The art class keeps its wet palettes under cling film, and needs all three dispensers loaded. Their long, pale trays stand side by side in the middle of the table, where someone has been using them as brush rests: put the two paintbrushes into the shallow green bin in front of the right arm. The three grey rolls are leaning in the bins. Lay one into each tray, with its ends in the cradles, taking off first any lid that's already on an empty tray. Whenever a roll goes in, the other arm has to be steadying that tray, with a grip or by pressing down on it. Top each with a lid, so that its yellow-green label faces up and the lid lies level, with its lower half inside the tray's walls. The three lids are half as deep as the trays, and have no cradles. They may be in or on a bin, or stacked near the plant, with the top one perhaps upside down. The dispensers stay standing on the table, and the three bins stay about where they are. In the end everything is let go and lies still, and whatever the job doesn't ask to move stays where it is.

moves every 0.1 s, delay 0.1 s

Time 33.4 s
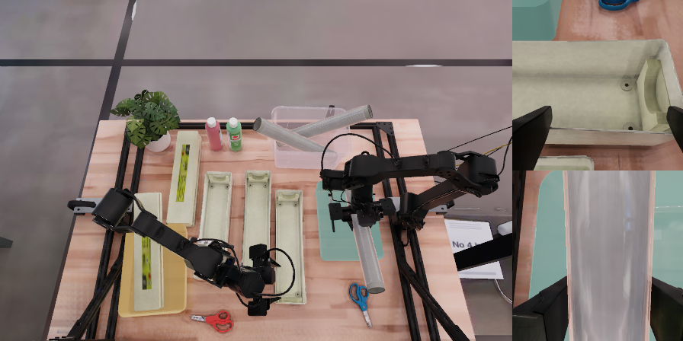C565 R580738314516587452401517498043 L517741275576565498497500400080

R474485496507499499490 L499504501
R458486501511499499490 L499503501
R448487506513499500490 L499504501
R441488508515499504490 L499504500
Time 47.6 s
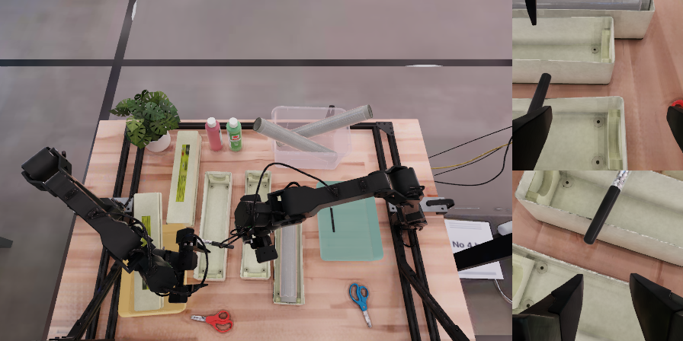C565 R490728305449586497485494599031 L463725284571571499497502400080

R462500495494528510500 L460491512499501499500
R468502496495523508500 L472492508
R472503498496518507500 L481493505498502499500
R480507500498510505500 L491495502
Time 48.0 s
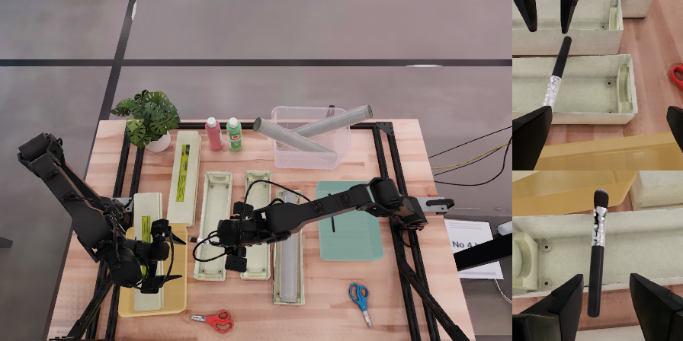C565 R475730303440579511520502598031 L450723288571571498495502400080

R485510502499505502500 L498496500
R492507503 L501496499
R497502502 L501496499
L501495499
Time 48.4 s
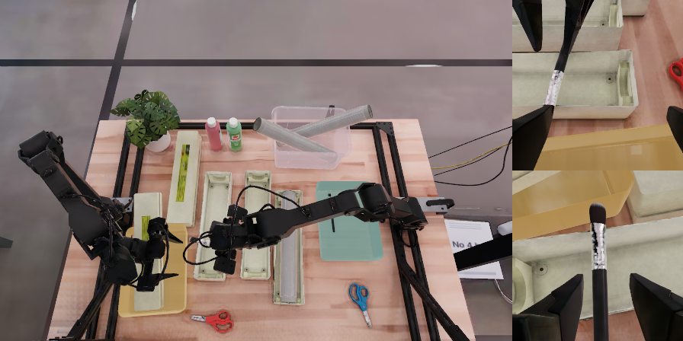C565 R472733303440579512522502597031 L449723288571571497495502400080

L501496499
L501496499
L501496499
L501496499
L501496499
L501496499
L501497499
L501498499
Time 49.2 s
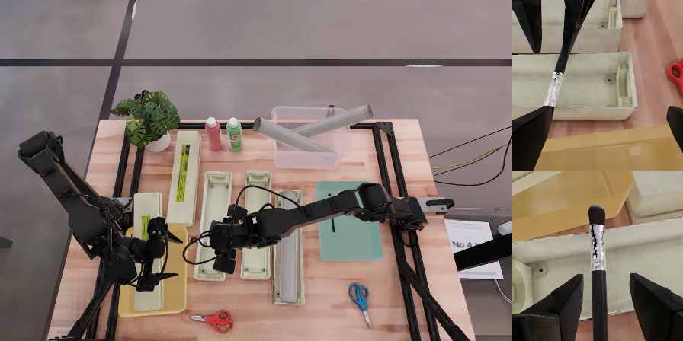C565 R472733303440579512522502597031 L449722288571570497495501400080

hold
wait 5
R496506498499499500500
R492513498499499499500
R490516499
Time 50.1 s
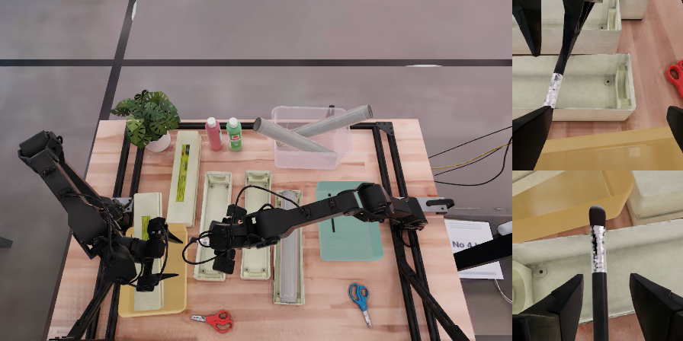C565 R471735303439579512522503597031 L449722288571570497495500400080

R490514499
R490511500
R491511501
R495507501500499500469
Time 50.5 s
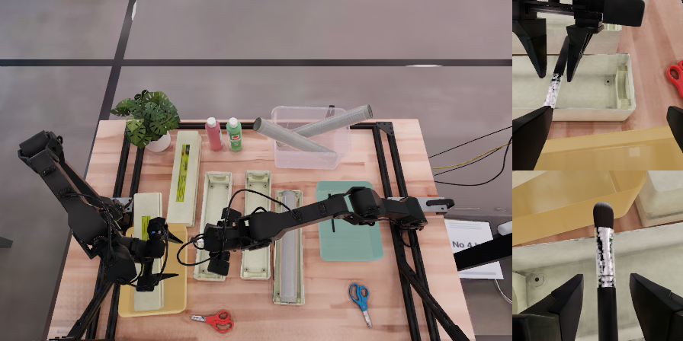C565 R467740303440579511522503598031 L449722288571570497495500400080

R498502501500499500469
R500500499500499500482
R500499499500500500488
R500500500500500499488
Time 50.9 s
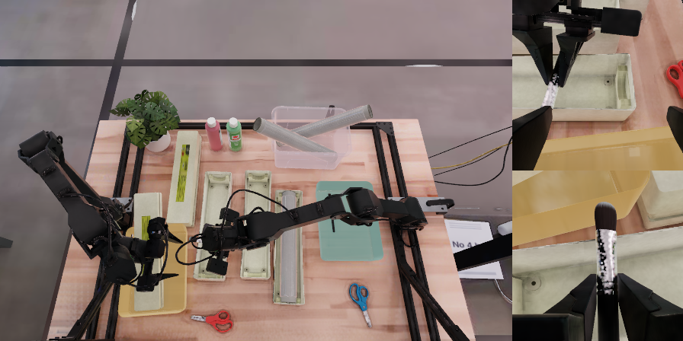C565 R467741303440579511521503598013 L449722288571570497495501400080

R500499499500500500488
hold
hold
hold
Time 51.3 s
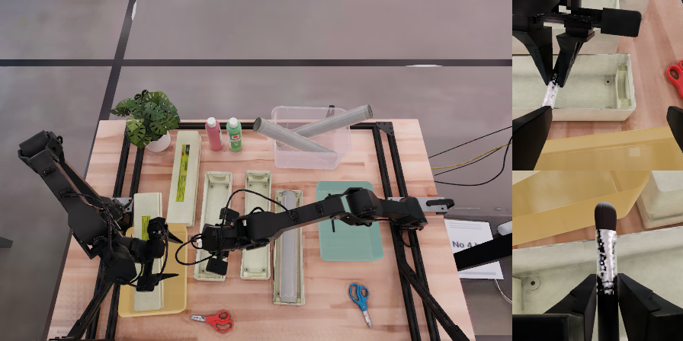C565 R467741303440579511521502598013 L449722288571570497495501400080

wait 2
R500490500
R500481500
R508482501499499498490
R516488503499498497490
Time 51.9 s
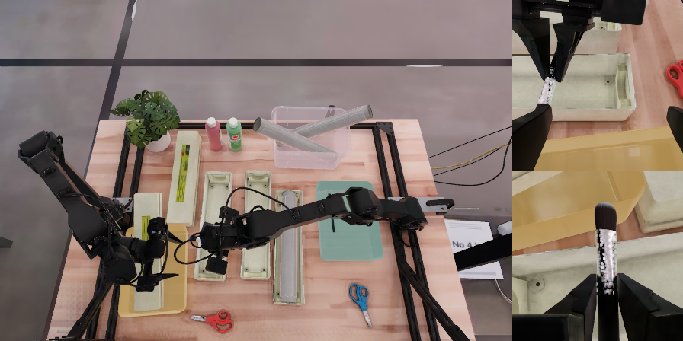C565 R468735303441580511521502598013 L450722288571570497495501400080

R533494505499495494490
R547497507498492493490
R559499507496489492490
R564499507495488493490
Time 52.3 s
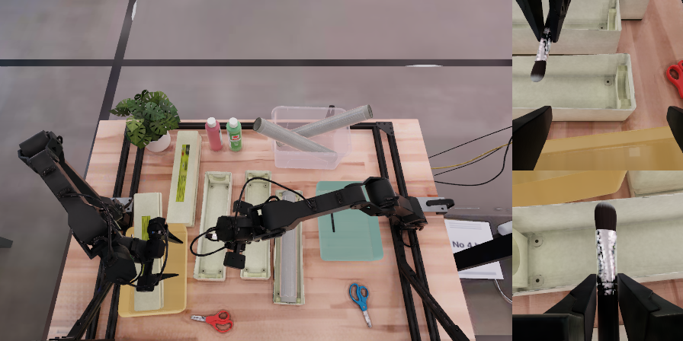C565 R488733306449586500509505599013 L450722288571570497495501400080

R566501505494487494490
R566502504493486495490
R567502503491483497490
R567503502490482498490
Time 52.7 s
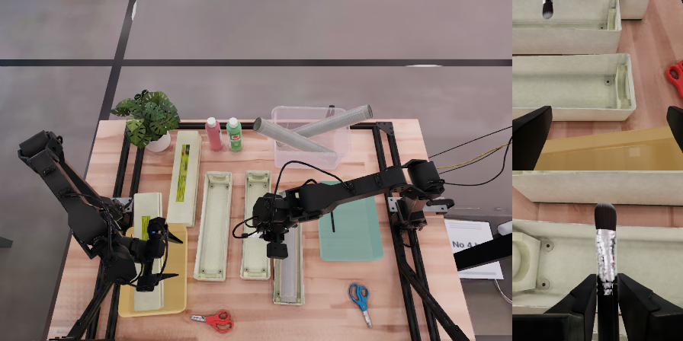C565 R512732308455588484492514599013 L450722288571570497495501400080

R567502502489481501490
R567500502489480503490
R566502505490481505490
R566504506490482507490
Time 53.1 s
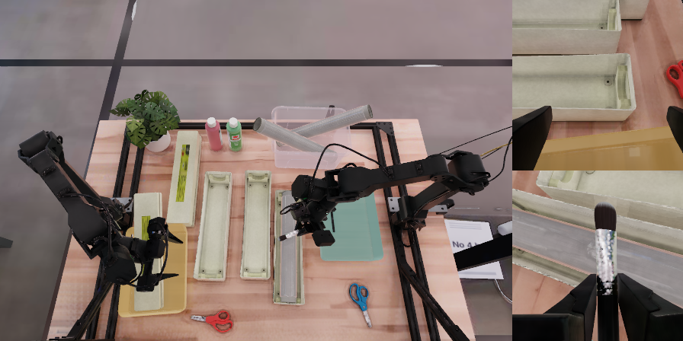C565 R539732309459581459466528590013 L450722288571570497495501400080

R565511505492486506490
R564516504494489504490
R555520501496493501490
R546521499497496499490
